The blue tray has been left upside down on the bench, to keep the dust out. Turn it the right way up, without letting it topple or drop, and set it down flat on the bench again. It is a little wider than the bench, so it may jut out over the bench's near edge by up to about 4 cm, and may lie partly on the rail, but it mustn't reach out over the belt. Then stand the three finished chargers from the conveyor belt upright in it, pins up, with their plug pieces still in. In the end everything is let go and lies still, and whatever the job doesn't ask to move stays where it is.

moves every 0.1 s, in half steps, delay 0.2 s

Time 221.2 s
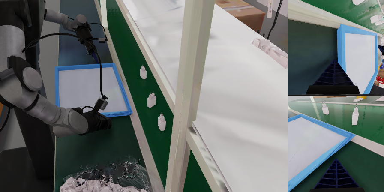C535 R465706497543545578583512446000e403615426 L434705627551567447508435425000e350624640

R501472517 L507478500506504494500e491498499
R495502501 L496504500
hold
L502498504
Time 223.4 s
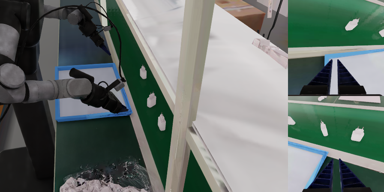C535 R485689491565561545553507415017e396611422 L455686620566574486512471405015e346623641

R519500495498508499517 L520506482505498499517
R519500493497506501510 L520506475504498500510
R519502493499506502500 L522504476505498499500
R518502494499508502500 L522506476505498499500
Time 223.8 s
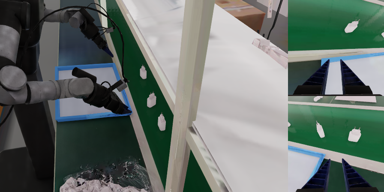C535 R488689490567562542549506413032e396614423 L459687616567573490513475404031e349628637

R516504496497508501500 L519506476505498499500
R518500497 L518506478
R518500494500506500517 L518508478503498499517
R517502492500508500517 L519508481505498499517
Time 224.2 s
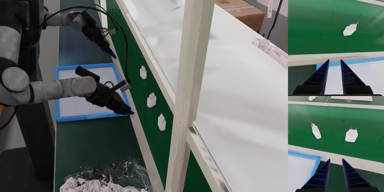C535 R491690489568563538545505411033e398616425 L464688613568573494515479403032e354633632

R518502494500508500510 L519508476505498499510
R520502494497506501500 L521506478505498499500
R520502494497506501500 L520506475505498499500
R518502494499508502500 L521508478505498499500
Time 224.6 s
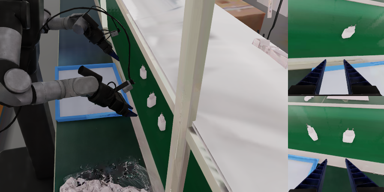C535 R494691488569563534541505409050e398618427 L468688609570572499516483403049e358636627

R515502495500508500500 L517508480
R518500494498506499517 L516508482504498500517
R518502494497506501517 L519506481507498500517
R519502495497506501510 L521508473504498500510
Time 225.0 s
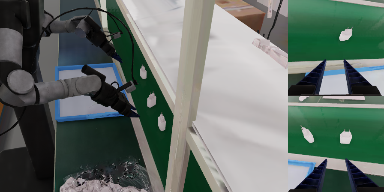C535 R497691487570564530536504407053e400619428 L472689606571571503518486403053e362639623

R518502494500508500500 L521508478505498499500
R516502493500508500500 L521508478505498499500
R518502494497506501500 L518508478504498500500
R518500494497506501500 L517506480504500500500
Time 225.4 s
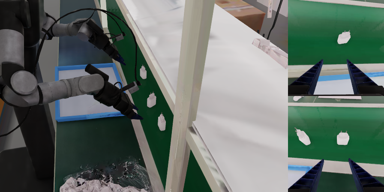C535 R500692486571565526532503405066e402621430 L477690602571570508520491403066e367642617

R511500497 L510506487
R508502498500504500518 L507506488503500499517
R512502496500504500518 L510506487503498499517
R512500496500504500510 L511506481503498499510
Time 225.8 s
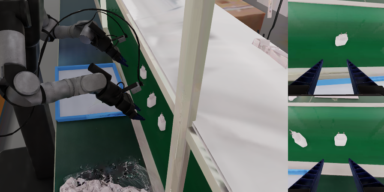C535 R502692485571566523529502404070e403623432 L480691600571569511521493402069e370643614

R512500496 L510504487
R511500497500504500500 L508506486502500501500
R508500498 L509504489504500500500
R508500498500504500500 L507504488e516496505
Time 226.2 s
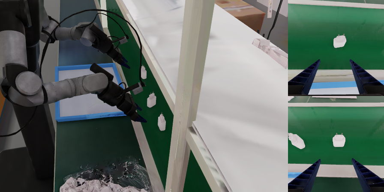C535 R504693484572566521527501404083e404623433 L483691598572568513523495403082e372644611

R509500496 L506504490e515494509
R508500498498504499500 L505504491502500501500
R508500498 L505506489502500501500
R507500500 L505506489503500499500
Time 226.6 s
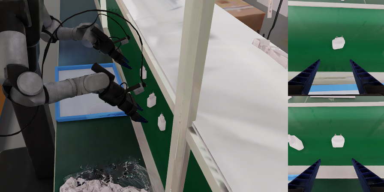C535 R505693484572567519525501403083e405624434 L485691596572568515523497403082e375643611

R509500496500502500500 L505504491
R508500498 L506504490e516494508
R507500500500504500500 L508504491503500499500e520492510
R505500499 L505504491
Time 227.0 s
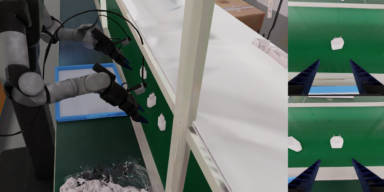C535 R506693483572567518523500403083e406625435 L486692595572567516524498403082e377643609

R508500498 L505506489
R508500495500502500500 L505504491502500501500
R505498499 L501504494
L500502496
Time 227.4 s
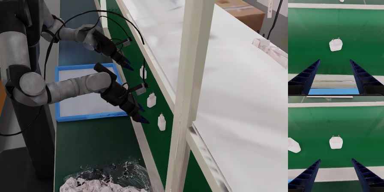C535 R507694483572567516522500402083e406625436 L487692594572567518524499403082e379642610

L499504497
L498504496
L498504496
L498502496
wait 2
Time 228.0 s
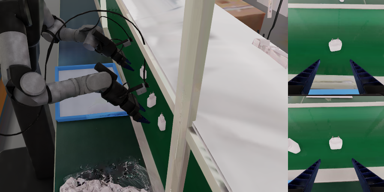C535 R507693483572567516522500402083e407625436 L488692593572567518524500403082e380642609

R509508501 L509508501
R518516504 L518516504
R521520508 L521518508
R519520507 L521518508
R520520505 L523518509
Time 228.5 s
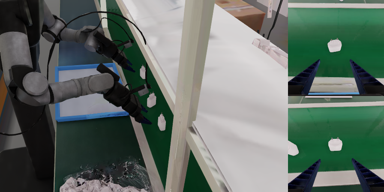C535 R510695483573567516521500402083e408626438 L490694593572567518524500403082e382642609

R522520506 L523518509e525488508
R517518506 L520516510e524486510
R517518506 L519516507
R518520504 L519518507
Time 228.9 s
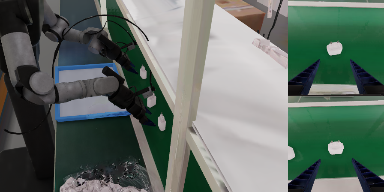C535 R514699485573567516521501402083e412628442 L494698595572567518524499403082e385641609

R520520505 L520520505
R520520505 L522520506
R520520505 L521518508
R512514503 L514512508e520488505
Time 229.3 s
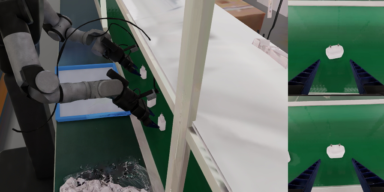C535 R519703486573567516521501402083e415629445 L498702596572567518524500403082e389639608

R512516503 L515512507e523486505
R516518505 L519516507
R520520505 L521518508
R512514503 L514512504
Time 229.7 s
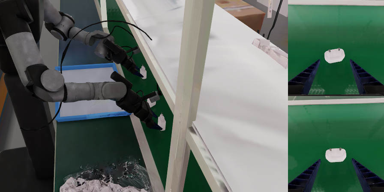C535 R522706486573567516521501402083e418629449 L502705597572567518524500403082e393637608

R509512501 L510510504
R511512502 L511510505
R508508502498500499460 L507506504500498500460
R501502503498500499460 L503500502500498500460e509492505
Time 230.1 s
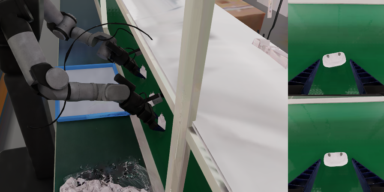C535 R525709487572567516521501402083e421629452 L504708597572567518524500403082e397636606

R497500501500500500470 L502498501500500500470e507494507
R498500499500500500489 L502500504503502499489
R500500500500500500492 L501500503500500500491
R500500500500500500492 L501500503500500500491
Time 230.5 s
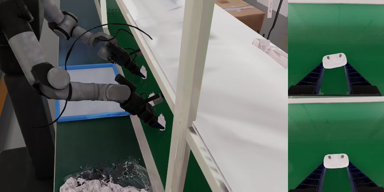C535 R525709487573567516521500402049e421630453 L505708598572567518524500403049e398635606

R500500500500500500492 L500498500500500500491
R496486502 L496484500
R492470505 L492470502
R471452520 L464456501
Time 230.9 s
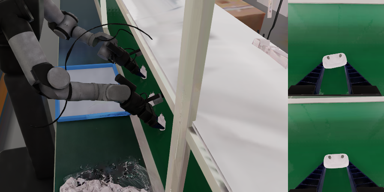C535 R525709488573567516521500402049e421630453 L505708598572567518524500403049e397635607

R449446534 L436448501
R437446546 L426448499
R440446545 L428446496
R466466529 L458468496
